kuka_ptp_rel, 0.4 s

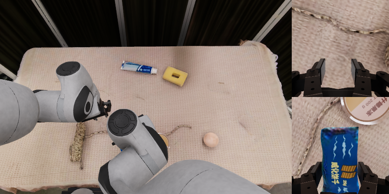R joints 8 -5 44 -158 13 153 56, 240 53 99, -4 2 -100, -87 -50 3, 52. L joints 19 6 -24 -154 -4 150 114, 369 200 59, -16 -6 -98, -33 94 0, 37. Camera 157 -12 828, 37 1 -93, 1 -100 -1

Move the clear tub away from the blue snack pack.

R: PTP_REL {A1 4.20, A2 16.49, A3 -6.98, A4 3.77, A5 -28.52, A6 8.46, A7 27.56}
R: GRIP(52.3)
L: PTP_REL {A1 -0.84, A2 8.20, A3 3.52, A4 8.88, A5 -1.94, A6 -0.13, A7 -15.80}
L: GRIP(0.0)
